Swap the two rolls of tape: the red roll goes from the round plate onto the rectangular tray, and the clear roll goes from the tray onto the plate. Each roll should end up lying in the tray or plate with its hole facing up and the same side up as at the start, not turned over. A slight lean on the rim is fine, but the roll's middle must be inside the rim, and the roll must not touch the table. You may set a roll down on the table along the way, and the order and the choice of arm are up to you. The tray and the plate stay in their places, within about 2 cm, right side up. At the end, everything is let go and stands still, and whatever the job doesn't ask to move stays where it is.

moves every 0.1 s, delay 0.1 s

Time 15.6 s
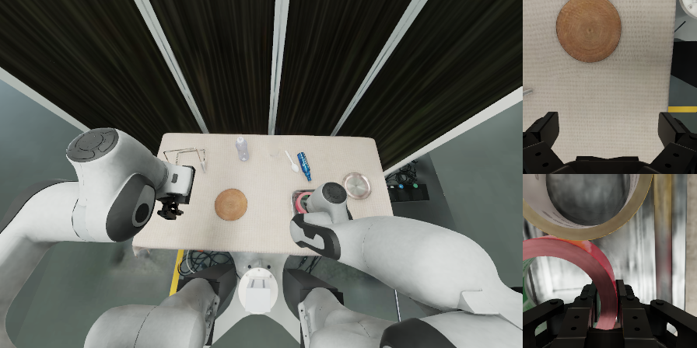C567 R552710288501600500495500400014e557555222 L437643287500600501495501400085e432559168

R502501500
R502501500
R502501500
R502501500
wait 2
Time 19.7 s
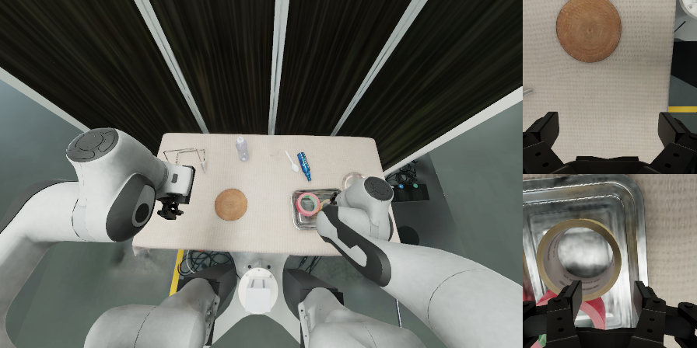C567 R572693283500600498494498400046e562551200 L437643287500600501495501400085e432559168

R514496489502497499500
R511495491502497499500
R508495491502497499500
R507495492502497499500
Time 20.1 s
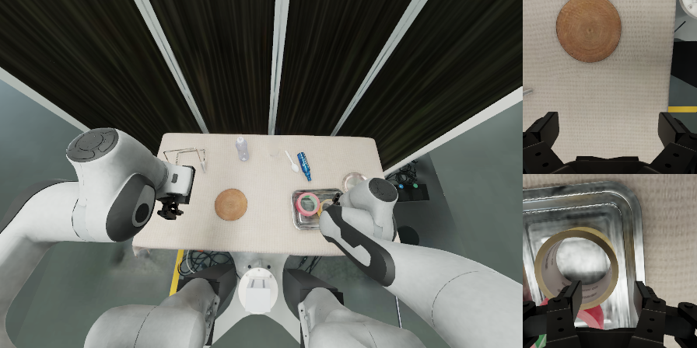C567 R574693283499600498494498400046e562551200 L437643287500600501495501400085e432559168

R507495492502497499500
R507495492502497499500
R506495492502498499500
R504496494
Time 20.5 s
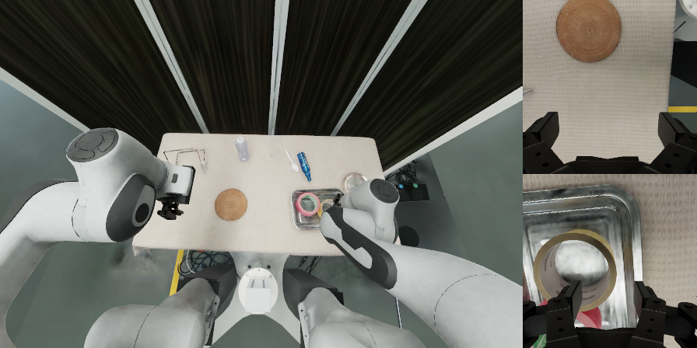C567 R575693282500600498495498400046e562551199 L437643287500600501495501400085e432559168

R501498497
hold
hold
R500502502
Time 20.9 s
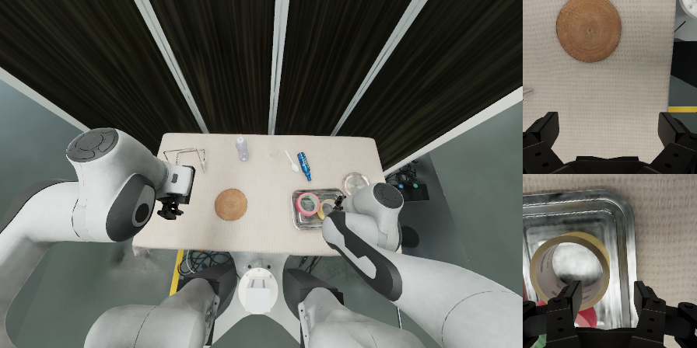C567 R576691280500600500496500400046e562551195 L437643287500600501495501400085e432559168

R500502502
R500502502
R500502502
R500502502
R500502501
R500502501
R500502501
R500515502
R500527502
R500526501
R500530500
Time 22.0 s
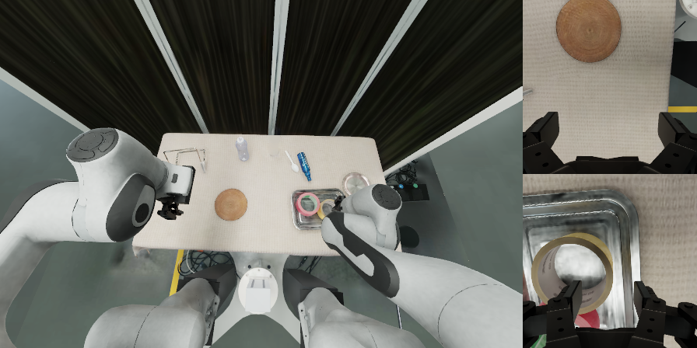C567 R576694281501600501496501400046e562551198 L437643287500600501495501400085e432559168

R499528500
R499523501
R498521502
R498518502
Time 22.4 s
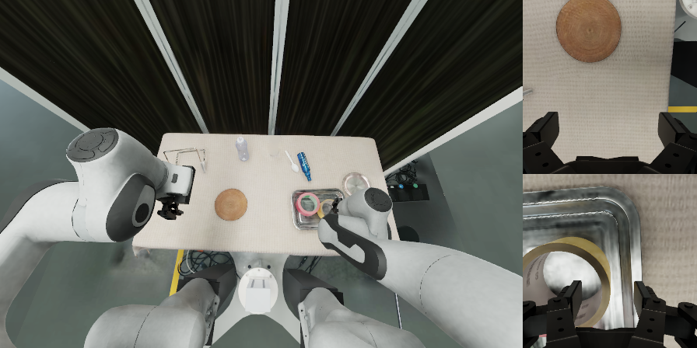C567 R576702280502600500496500400046e563552208 L437643287500600501495501400085e432559168

R498515503
R498511503
R498510504
R498510504
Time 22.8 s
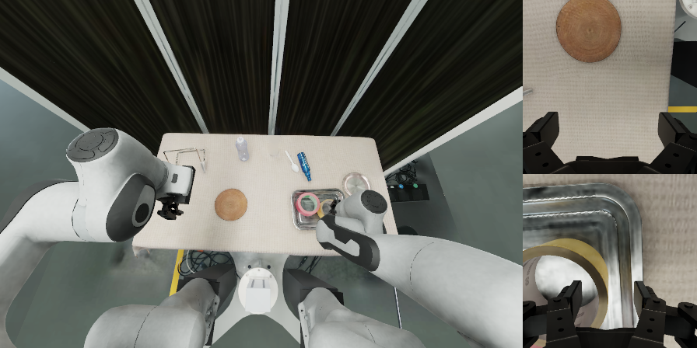C567 R576706280502600500497500400046e563553213 L437643287500600501495501400085e432559168

R498510504
R498511504
R498510504
R498507505
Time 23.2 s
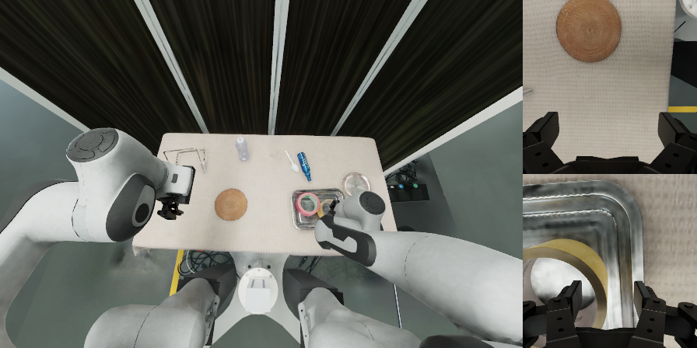C567 R576708280502600500497500400046e563553215 L437643287500600501495501400085e432559168

R498505505
R498503506
R498501506
R498501506
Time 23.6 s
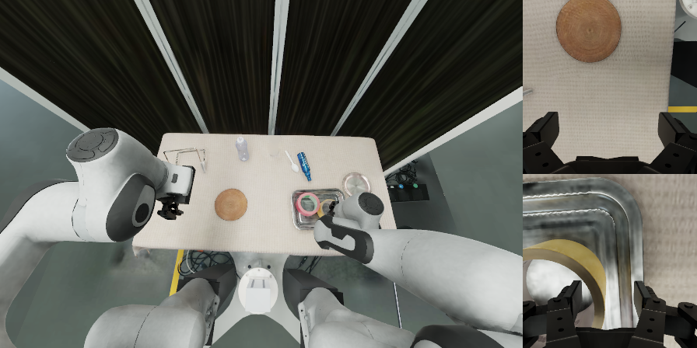C567 R576710279501600500497500400046e563554217 L437643287500600501495501400085e432559168

R498501506
R499501506
R500501504
R501501502
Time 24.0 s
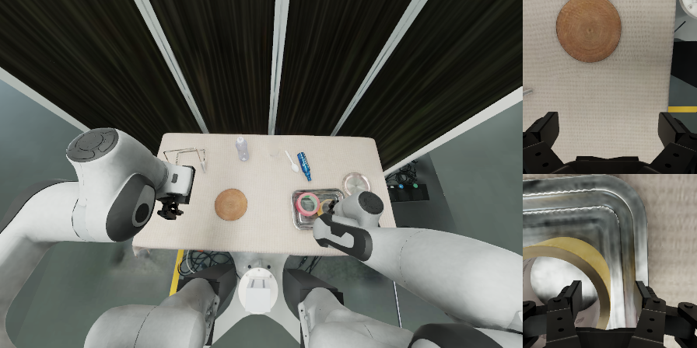C567 R576709281501600500496500400046e563554218 L437643287500600501495501400085e432559168

hold
hold
hold
hold
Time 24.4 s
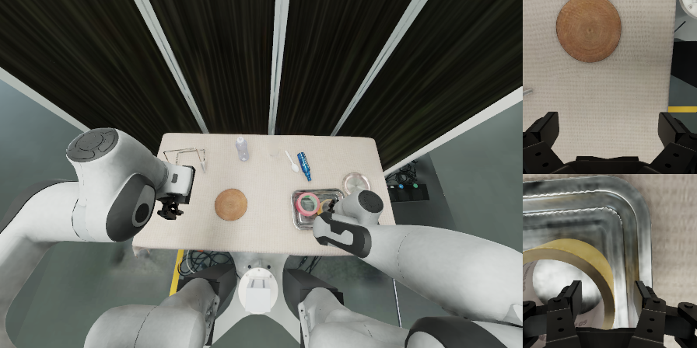C567 R576710281501600500496500400046e563554219 L437643287500600501495501400085e432559168

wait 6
R499499500500500500460
R499499500501500500460
R499499500501500500460
R500499500501500500470
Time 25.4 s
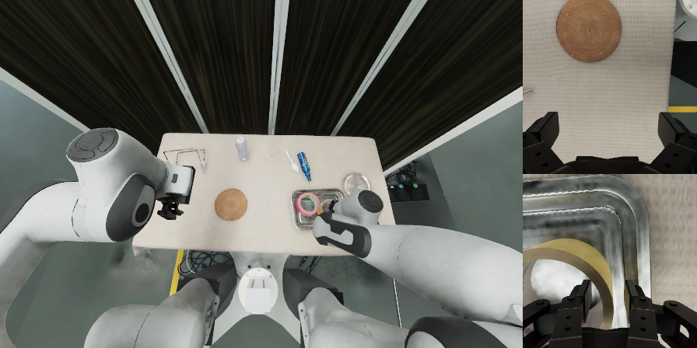C567 R576710281501600499496499400014e563554219 L437643287500600501495501400085e432559168

R500499500501500500486
R500499500500500500490
R500499500500500500490
R500499500500500500490
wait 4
R500487500
R501475500
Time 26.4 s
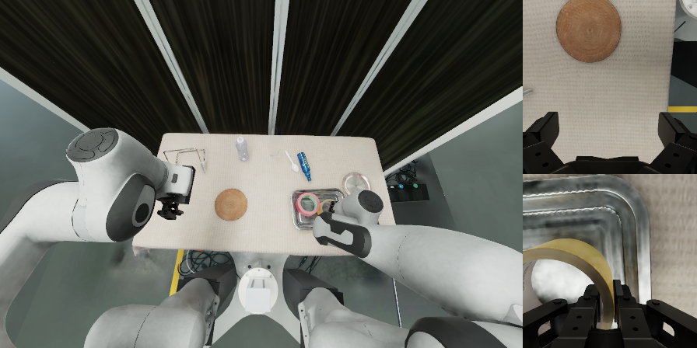C567 R576710281501600499496499400010e563554217 L437643287500600501495501400085e432559168

R507461506
R514451511
R524454518
R531463522
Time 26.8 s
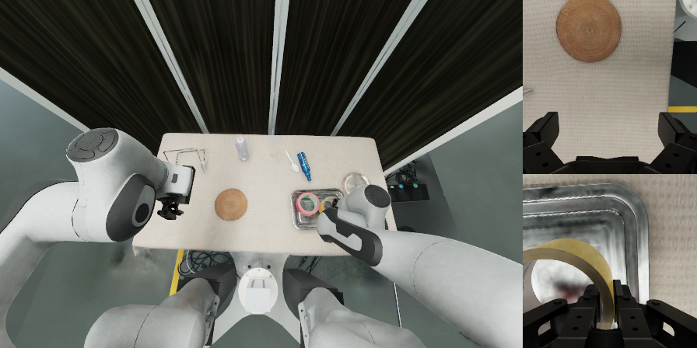C567 R577701283499600499496499400010e563552210 L437643287500600501495501400085e432559168

R538477524
R541488525
R543497526
R544503529498499498490
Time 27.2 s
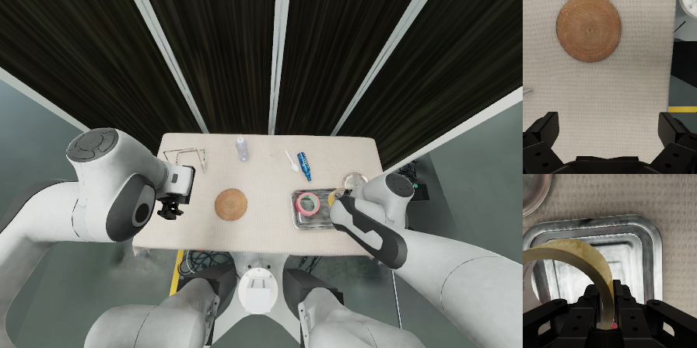C567 R585692290499600502495502400010e564551205 L437643287500600501495501400085e432559168

R544508531498499498490
R543511532497500498490
R542512533497500499490
R542513533497500499490
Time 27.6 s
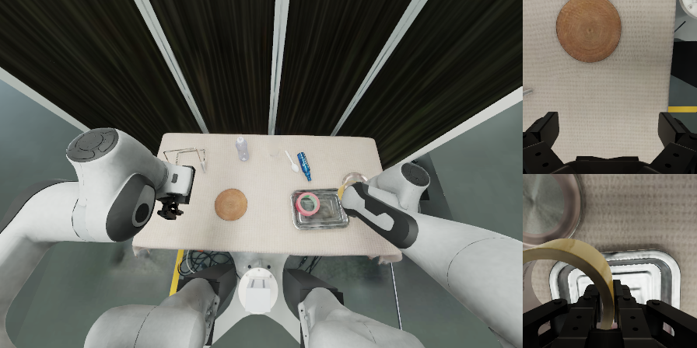C567 R598690298500600502496502400010e566553213 L437643287500600501495501400085e432559168

R542515533
R542517533
R540524531
R537529529
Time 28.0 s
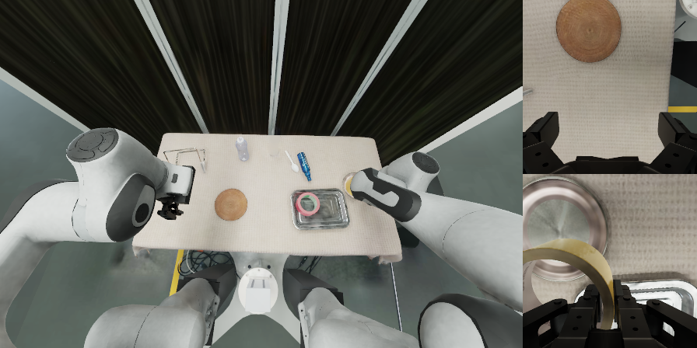C567 R607691305500600502496502400010e568555221 L437643287500600501495501400085e432559168

R528527522
R521530516
R515530512
R511527510
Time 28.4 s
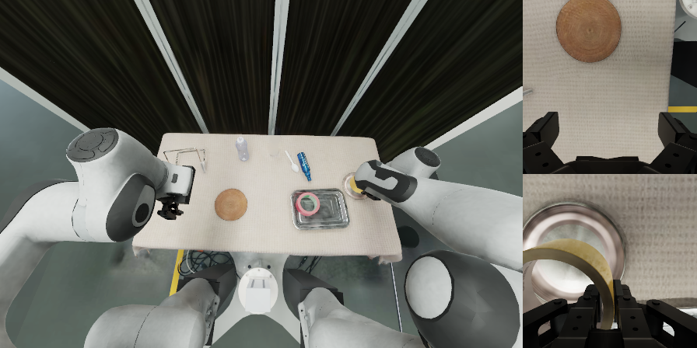C567 R614697310501600501496501400010e570560231 L437643287500600501495501400085e432559168

R509526508
R507524508
R506523507
R506520506
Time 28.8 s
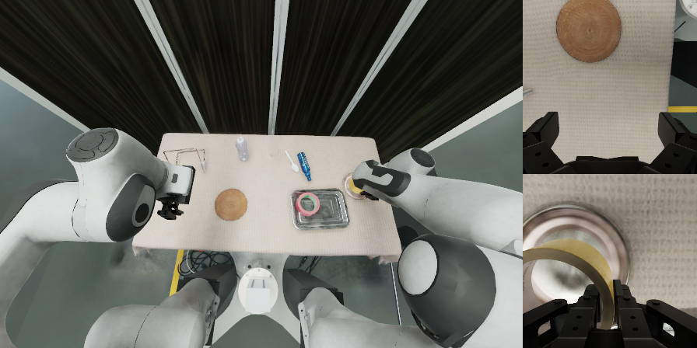C567 R615702311500600500496500400010e571562235 L437643287500600501495501400085e432559168

R506519506
R506518505
R506519505
R506520505
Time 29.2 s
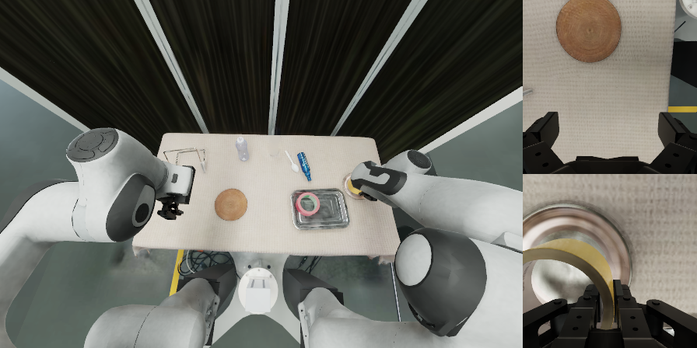C567 R615705311500600500496500400010e572563238 L437643287500600501495501400085e432559168

R506518505
R506515505
R505512506
R505510506
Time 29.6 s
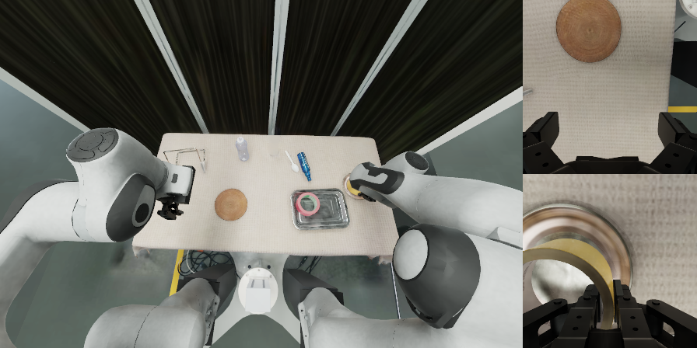C567 R615707311501600500496500400010e572565239 L437643287500600501495501400085e432559168

R505509505
R504507503
R502504501
hold
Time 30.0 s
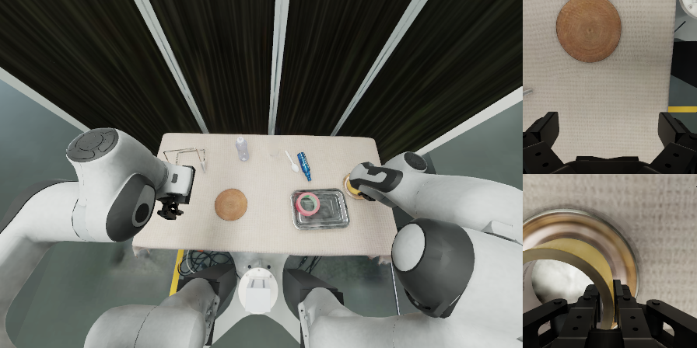C567 R617710312501600500496500400010e574566241 L437643287500600501495501400085e432559168

R499498500
R498497500
R498498499
R499498499
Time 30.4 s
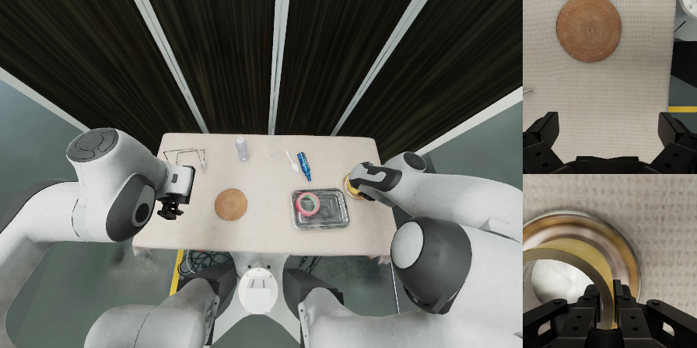C567 R617710313501600500496500400010e574567242 L437643287500600501495501400085e432559168

R499498499
R499498499
R499498499
R499498499
R499498498
R499498498500500500536
R499498498500500500536
R499498498500500500536
R499498498500500500525
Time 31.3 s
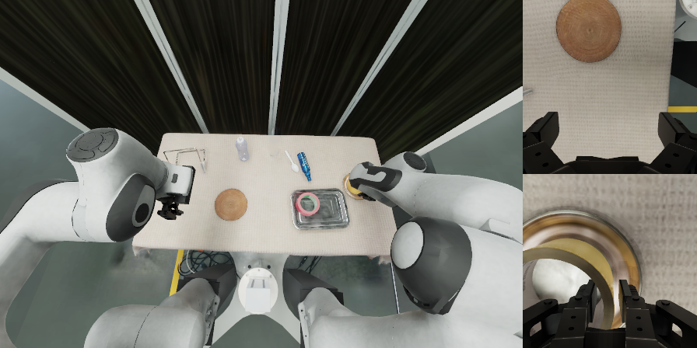C567 R617710313501600500496500400027e574566242 L437643287500600501495501400085e432559168

R499499498500500500512
R499501497
R499501496
R498501496
R499501497
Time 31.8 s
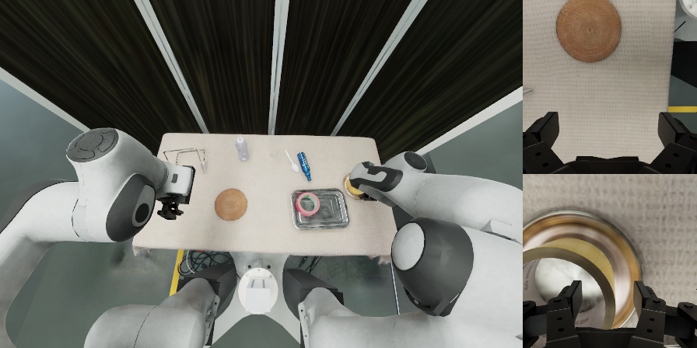C567 R617709313501600500496500400046e574566241 L437643287500600501495501400085e432559168

hold
hold
hold
R500486500
R500473500
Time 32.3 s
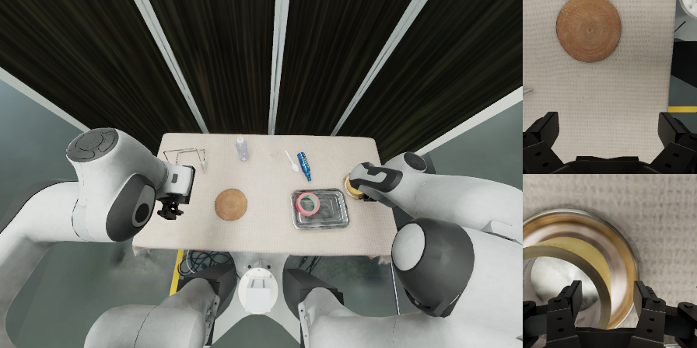C567 R617709312501600500496500400046e573566240 L437643287500600501495501400085e432559168

R496452497
R491435492
R477431481
R464434470
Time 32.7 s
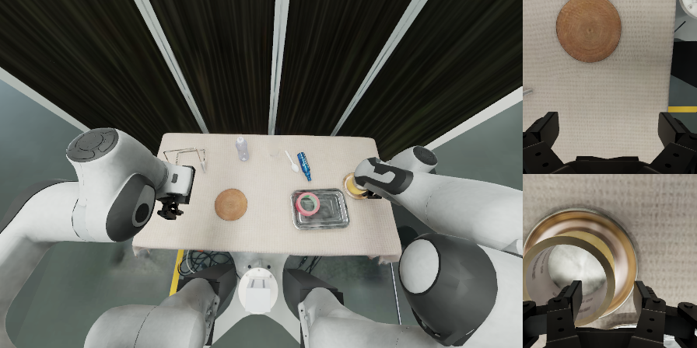C567 R615698313500600501497501400046e571561233 L437643287500600501495501400085e432559168

R454441462
R450448457
R458456462
R467462468
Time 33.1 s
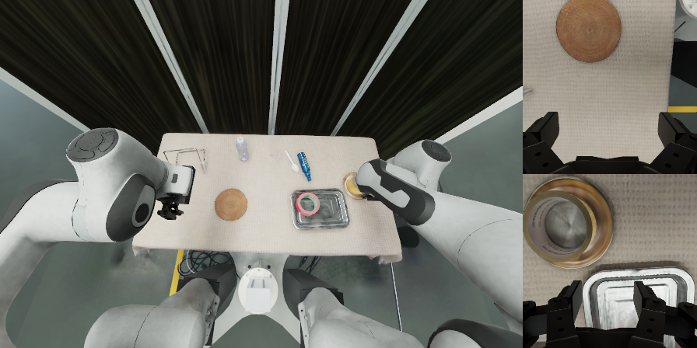C567 R602680305499600501497501400046e567553213 L437643287500600501495501400085e432559168

R482475480
R494486488498502497500
R502495495498502497500
R505500498498501497500
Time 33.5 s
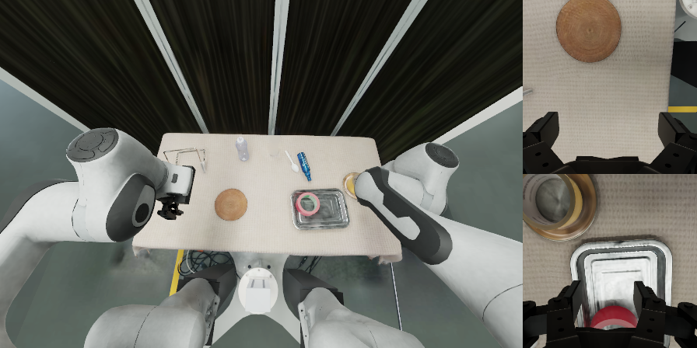C567 R594672299498600502497502400046e564551199 L437643287500600501495501400085e432559168

R506501499498501497500
R506501500498501497500
R505501500498501497500
R504501501
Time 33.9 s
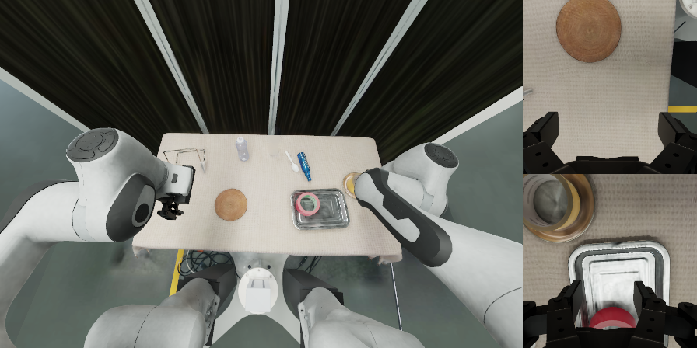C567 R595672299499600501497501400046e564551199 L437643287500600501495501400085e432559168

R503501502
R502500502
R502500503
R502500503
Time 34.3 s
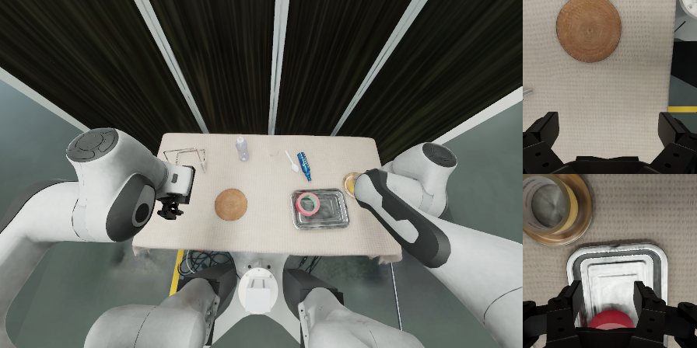C567 R595672298501600500496500400046e564551199 L437643287500600501495501400085e432559168

R502500503
R502500503
R502501502
R502501502
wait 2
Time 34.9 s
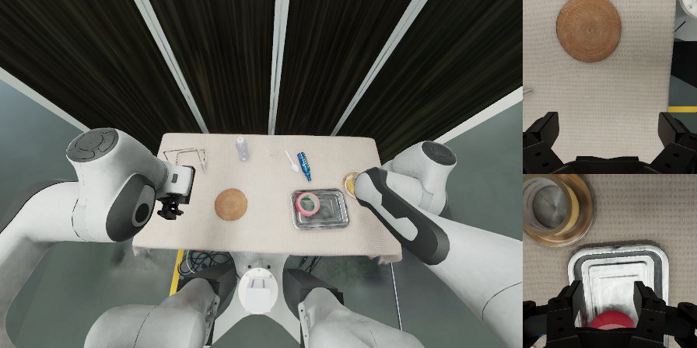C567 R596672299501600500496500400046e564551200 L437643287500600501495501400085e432559168

hold
hold
hold
hold
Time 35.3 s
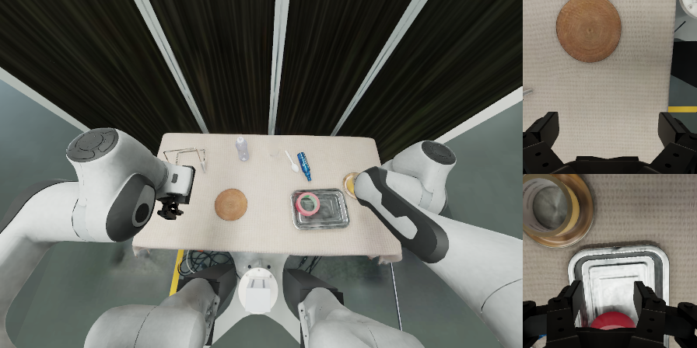C567 R596672299501600500496500400046e564551200 L437643287500600501495501400085e432559168

hold
hold
hold
hold
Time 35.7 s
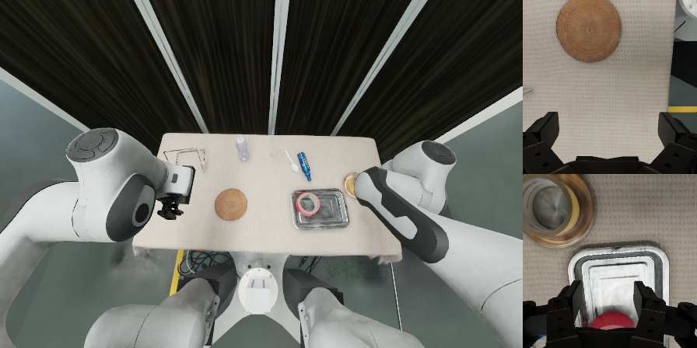C567 R596672299501600500496500400046e564551200 L437643287500600501495501400085e432559168

hold
hold
hold
hold
